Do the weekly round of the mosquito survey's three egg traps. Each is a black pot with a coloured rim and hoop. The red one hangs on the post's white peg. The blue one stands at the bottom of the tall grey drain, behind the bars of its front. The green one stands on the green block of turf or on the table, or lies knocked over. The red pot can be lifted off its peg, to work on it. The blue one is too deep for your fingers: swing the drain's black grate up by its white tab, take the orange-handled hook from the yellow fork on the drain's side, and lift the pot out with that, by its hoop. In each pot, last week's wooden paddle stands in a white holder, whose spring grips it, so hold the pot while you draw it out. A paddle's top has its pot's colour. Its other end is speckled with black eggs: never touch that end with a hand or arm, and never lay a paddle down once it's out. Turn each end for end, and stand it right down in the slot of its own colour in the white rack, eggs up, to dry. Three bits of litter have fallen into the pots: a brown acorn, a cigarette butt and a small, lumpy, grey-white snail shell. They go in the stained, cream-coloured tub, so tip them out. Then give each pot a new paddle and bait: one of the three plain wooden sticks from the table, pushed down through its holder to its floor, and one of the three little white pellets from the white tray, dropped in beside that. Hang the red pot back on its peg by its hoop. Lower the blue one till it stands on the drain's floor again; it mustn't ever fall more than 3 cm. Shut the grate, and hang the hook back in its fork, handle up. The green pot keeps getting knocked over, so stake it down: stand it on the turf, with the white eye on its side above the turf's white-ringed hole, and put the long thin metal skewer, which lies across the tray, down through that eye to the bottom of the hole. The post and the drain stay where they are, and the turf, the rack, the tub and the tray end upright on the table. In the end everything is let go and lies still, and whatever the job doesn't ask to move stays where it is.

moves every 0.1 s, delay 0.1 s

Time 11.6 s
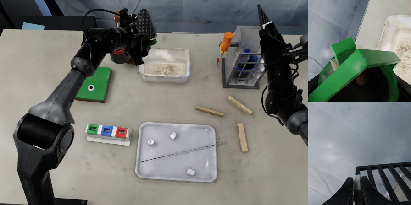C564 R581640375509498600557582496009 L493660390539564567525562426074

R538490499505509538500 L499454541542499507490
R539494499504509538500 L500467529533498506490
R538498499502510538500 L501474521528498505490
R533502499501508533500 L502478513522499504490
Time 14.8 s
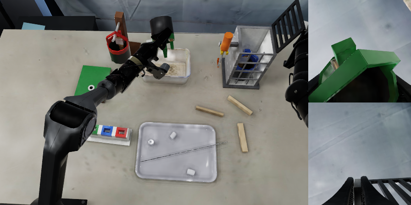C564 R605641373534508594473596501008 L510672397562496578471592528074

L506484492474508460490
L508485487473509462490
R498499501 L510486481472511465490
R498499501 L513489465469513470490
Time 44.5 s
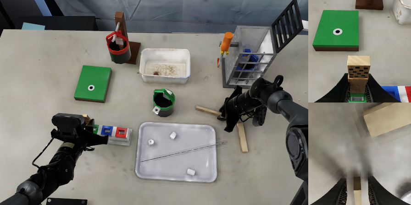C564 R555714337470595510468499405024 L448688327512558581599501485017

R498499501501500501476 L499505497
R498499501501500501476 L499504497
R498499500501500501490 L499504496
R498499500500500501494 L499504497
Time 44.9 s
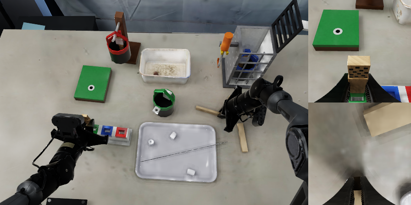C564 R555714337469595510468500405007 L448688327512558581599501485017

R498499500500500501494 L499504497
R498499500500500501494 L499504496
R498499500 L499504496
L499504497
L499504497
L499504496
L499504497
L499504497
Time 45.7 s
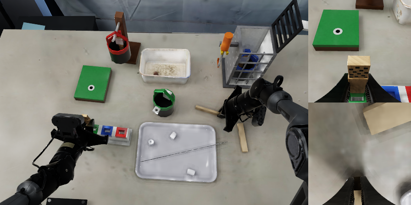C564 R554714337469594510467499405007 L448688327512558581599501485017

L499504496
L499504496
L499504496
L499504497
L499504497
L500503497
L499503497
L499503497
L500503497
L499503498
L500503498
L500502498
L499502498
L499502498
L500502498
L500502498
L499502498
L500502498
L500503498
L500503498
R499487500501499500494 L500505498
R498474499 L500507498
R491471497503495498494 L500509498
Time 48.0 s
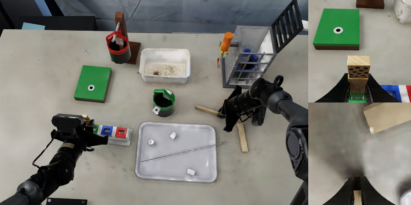C564 R554712337468594511468500405007 L447689327511558580599501485017

R486473496505492496494 L501509498
R487483498506491495494 L502509498
R492489500506492495494 L502509498
R498492505508491493494 L501507497
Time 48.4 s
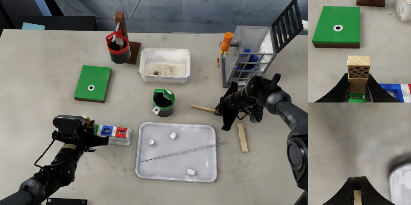C564 R549706336471595512477505403007 L448690327511557581599501486017

R501493509511490491494 L501508496
R505490520519485486494 L501508495
R507486529525479482494 L501508495
R507480538530474479494 L501508495
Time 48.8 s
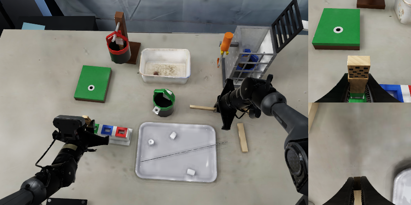C564 R551705341481595523493522403007 L448690327511557582599501486017

R507475543533472478494 L501508495
R502469544534470478494 L501508495
R497465544535469478494 L501508495
R489461540534467479494 L501508495
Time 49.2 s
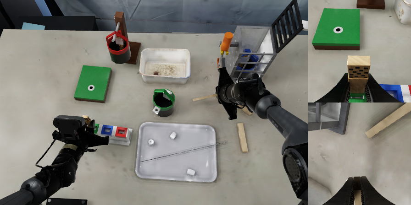C564 R553699355492586550531550419007 L448690327511556582599501486017

R484458537534466479494 L501508495
R476455531533465479494 L501507496
R470454527533464480494 L500507496
R464455519532463481494 L501507495497501500490
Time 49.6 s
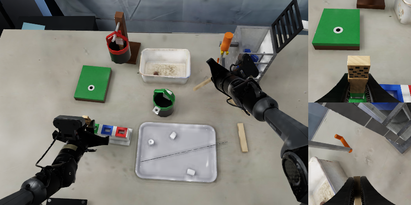C564 R549687367487568572569559457007 L448690327511556582599501486017

R459456512531462481494 L500507495
R455458503531462481494 L500507496
R452460496530461482494 L500505497
R450464487530460482494 L500505497
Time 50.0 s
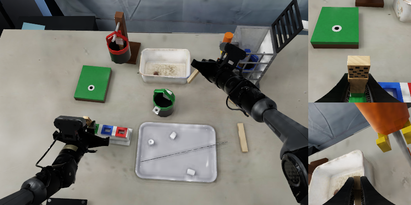C564 R536676372466549581588548508007 L448691327512557581599501485017

R449468479528459482494 L500505497
R450474470527459483494 L500504497
R452478464526459484494 L499504497
R459483463523463487494 L499504497
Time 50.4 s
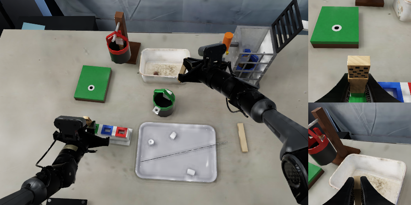C564 R520669367440537571580522556007 L448691327512557581599501485017

R466487463520467489494 L499504497
R476497469515475492494 L500504497
R482506475511480494494 L500504497
R490514484507488497494 L500504497
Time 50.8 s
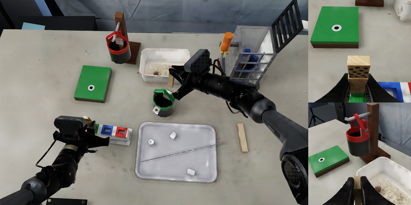C564 R510667358424534556560502580007 L448691327512557581599501485017

R494521491503493498494 L499504497
R497516495501497499494 L499504497
R498507498 L499504497
R498499499 L499504497
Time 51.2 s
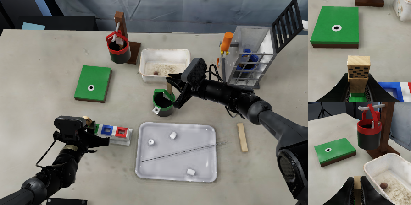C564 R509673356422535552555499583007 L448691327512557581599501485017

R498497499 L499504497
R498497499 L500504497
R498497499 L500504497
R498497498 L500504497
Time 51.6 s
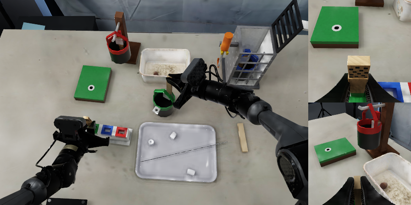C564 R509673356422535552555499583007 L448691327512557581599501485017

R498497498 L499504497
R498497498 L499504497
R498498498 L499504497
R498497498 L500504497
R498498499 L500504497
R498498499 L500504497
R498498499 L499504497
R499498499 L499504497
R499498499 L499504497
R499498499 L499504497
R499498499 L500504497
R499498499 L500504497
L500504497
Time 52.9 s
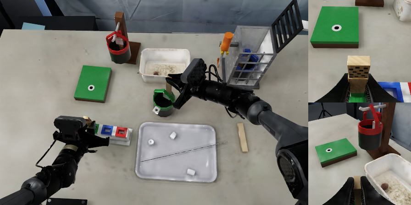C564 R509673356422534552555499584007 L448691327512557581599501485018

L499504497
L499510497
L500517497
L500520498
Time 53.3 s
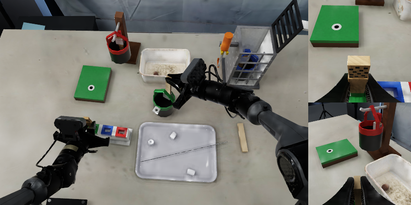C564 R509672355421534552555499584007 L448694326512558580599501485018

L500518498
L501511499
L501504499
hold
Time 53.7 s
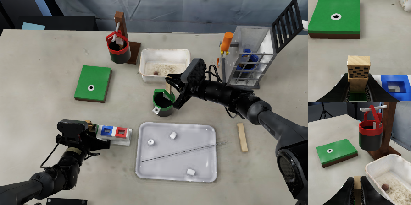C564 R509673355421534552555499584007 L447698326511559580599501485018

hold
hold
L501500499501501499514
L501500500501501499514
L500500500500500500511
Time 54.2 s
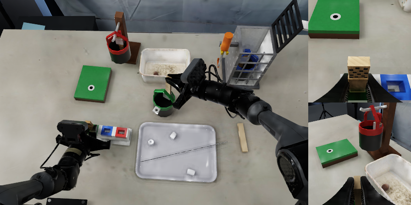C564 R509673355421534552555499584007 L448699326513559580599500484029

hold
L499499501
L499499501
L499499502
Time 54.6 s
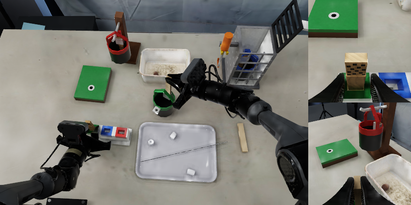C564 R509673355421534552555499584007 L448699325513559580599500484030

L499499502
L499498502
L498494495
L497489488
L497488486
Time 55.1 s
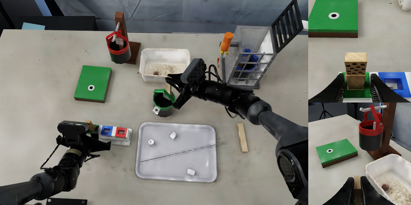C564 R509673355421534552555499584007 L448697324513558580599500484030

L496490487
L498492489
L500493490
L509496489497504499514
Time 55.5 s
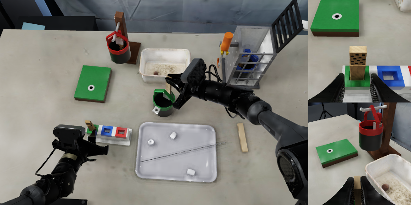C564 R509673355421534552555499584007 L447695320512558580599501484030

L517497488494507497514
L538504484486516496507
L557509483481524495500
L563511477475529498500
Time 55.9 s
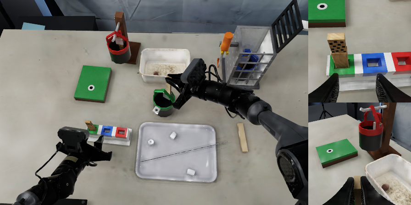C564 R509672355421534552555499584007 L457696315524568569596495471043

L560514472471530502500
L544512472472527508500
L531509475475522511500
L517504483482515511500
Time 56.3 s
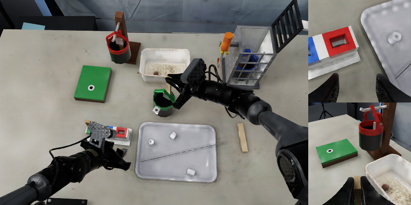C564 R509672355421534552555499584007 L473701306536586536583488445043

L510501489487511510500
L508499494490508509500
L507497497492507509500
L513491505493509512500
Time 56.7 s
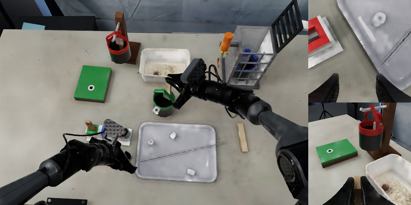C564 R509672355421534552555499584007 L476702303530593522578489439043

L519486513494511514500
L529481521497510511500
L535479524500509508500
L532485521502506503500
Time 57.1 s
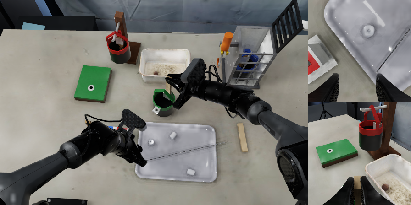C564 R509672355421534552555499584007 L486698308519597515571497429043

L527491516503504501500
L517503510
L511511507
L506509505
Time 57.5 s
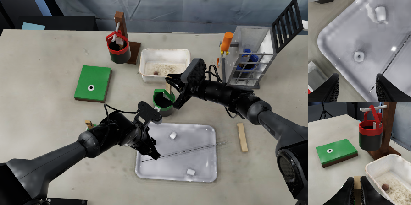C564 R509672355421534552555499584007 L492698312518597516568499427043

L504503505
L502499503
L502498502
L501498501
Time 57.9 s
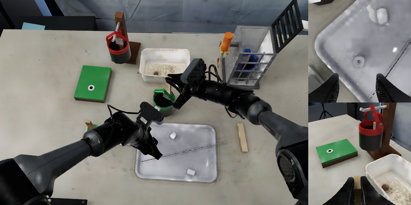C564 R509672355421534552555499584007 L493700312518597516568499427043

L501498501
L501498501
L501498501
L501498501
L501498501
L501498501
L501498501
L501498501
L503508503
L505517504
L506523505
L504524503
L502522502
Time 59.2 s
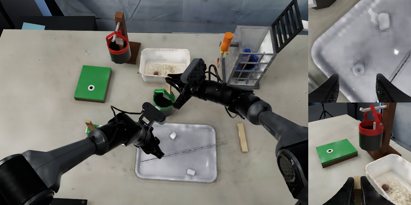C564 R509672355421534552555499584007 L495704314519597517568500427043

L502521501
L502519501
L502518500499501500500
L501513499
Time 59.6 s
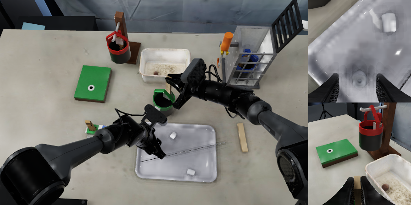C564 R509672355421534552555499584007 L496710316519597517568500427043

L499508498
L499505497499500500495
L499504497499500500495
L499504497499500500490
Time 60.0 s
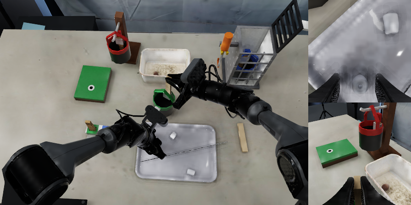C564 R509672355421534552555499584007 L497711316519596518568500426039

L498504497499500500490
L498504497498500500490
L498503497498500500490
L498503497498499501490
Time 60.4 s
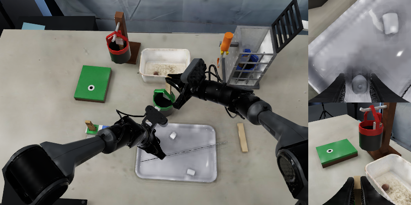C564 R509672355421534552555499584007 L497711316520596518567500426024

L498503497499499501490
L498503497499500501490
L498503497499500501492
L498503497499500501493
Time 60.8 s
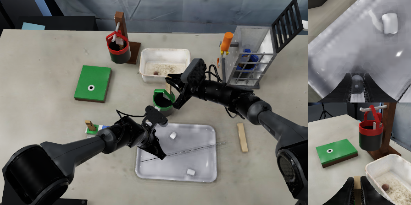C564 R509672355421534552555499584007 L497711316520596518568499426014

L498503497499500501495
L498503498499500501495
L498503497499500501505
L498503497
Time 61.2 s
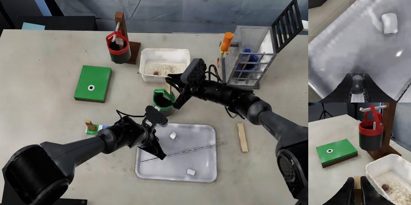C564 R509672355421534552555499584007 L497711316520596518568499426013

L498503498
L498503498
L498503498
L498503498
L498503498
L498503498
L498503498
L498503498
L498502498
L498502498
L498502498
L498502498
L498502498
L498502498
L498502498
L498502498
L498502498
L499501498
L499501498
L499501499
L499501499
L498490500
L498479501501500500500
L496473515509500495500
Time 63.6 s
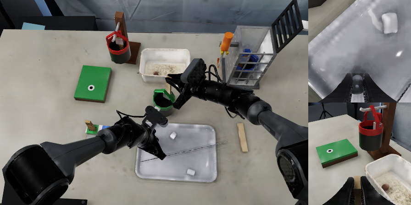C564 R509672355421534552555499584007 L496711315519597516568500426013

L497469530518500490500
L499463544528499483500
L500457549534499479500
L502451544534498476500
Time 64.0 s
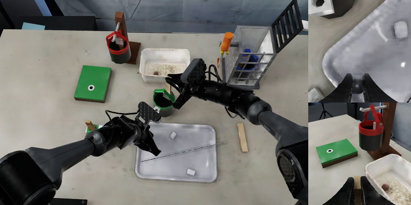C564 R509672355421534552555499584007 L493705323529589535569506428013

L504446537532498474500
L505445526527498473500
L506446517523499473500
L507453510517500476500
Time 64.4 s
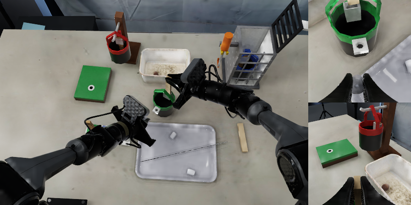C564 R509672355421534552555499584007 L493693331548567557572507431013

L506458507513500480500
L505468506509500486500
L504475506507500491500
L504480506505500495500
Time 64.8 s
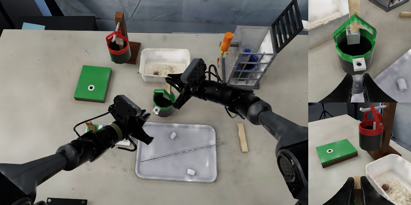C564 R509672355421534552555499584007 L494687331557556561573501431013

L503481506505499496500
L503481506505499496500
L503482506505500496500
L502482506505500496500
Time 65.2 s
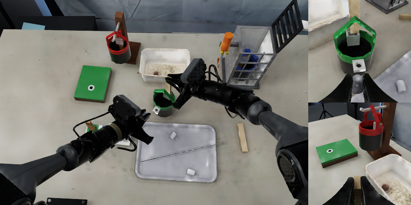C564 R509672355421534552555499584007 L494687331557555561573500432013

L503482506505500496500
L503482506505500496500
L503482506505500496500
L503482506505500496500
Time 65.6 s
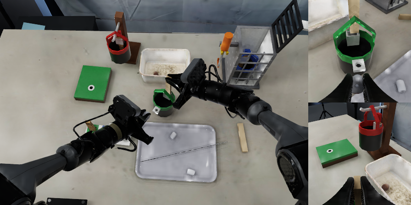C564 R509672355421534552555499584007 L494687331557555561573500431013

L503482506505499496500
L503482506505499496500
R499500502 L503482506505500496500
R498501503500499501494 L502482506505500497500
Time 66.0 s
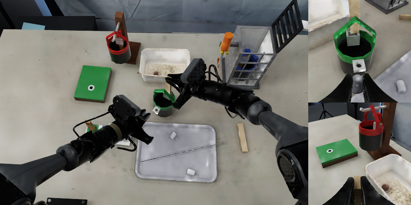C564 R509672355421534552555499584007 L494687331557555561573500432013

R498500503 L503482506505500497500
R498500502 L503482506505500496500
R498501502 L503482506505500497500
R499501502 L503482506505500497500
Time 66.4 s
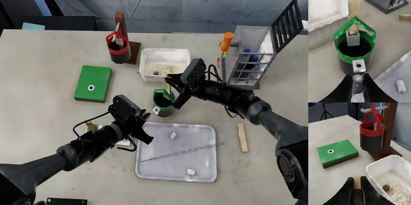C564 R508672355421533551554500584007 L494687331557555561573500432013

R499501502 L503482506505500496500
R499501502 L503482506505500497500
R499501503 L503482506505500496500
R499501503 L503483506505500496500
R499501502 L503482506505500496500
R499501502 L503482506504500496500
L503483506504499497500
L503483506505499497500
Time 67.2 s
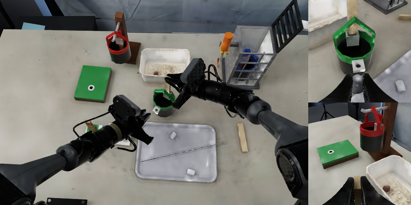C564 R508672356421533551554500584007 L494687331557555561573500431013

L502482506505499497500
L502482506505500497500
L503483506504500497500
L503483506504500497500
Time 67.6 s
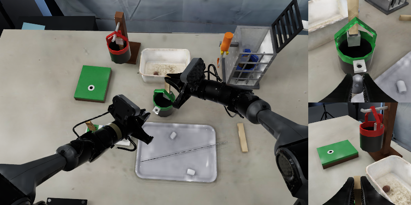C564 R508673356421533551554500584007 L494686332557555561573500432013

L503483506504500497500
L503483506505500497500
L503483506505500497500
L503482506505500497500
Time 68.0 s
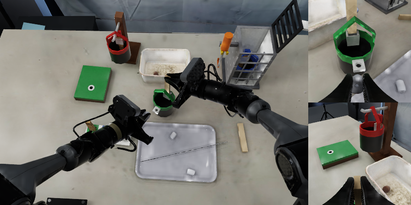C564 R508672356420533551554500584007 L494686331557555561573500432013

R501500499 L503482506505500496500
R502500499 L503483506505500496500
R502500499 L503483506505500497500
R502501499 L503482506505499497500
R503501500 L503483506505500497500
R503501500 L503483506505500497500
R503501500 L503483506504499497500
R503501500 L503483506504500497500
R503501500 L502483506504500497500
R503501500 L503482506505500497500
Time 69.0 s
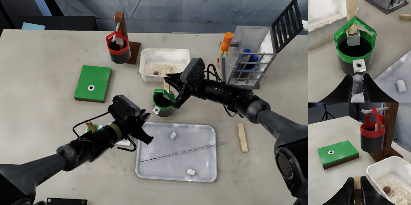C564 R508672356420533551554500584007 L494687331557555561573500432013

R502501500 L503482506505500497500
L503482506505500497500
L503482507505499496500
L503482507505499496500
L503482507505499497500
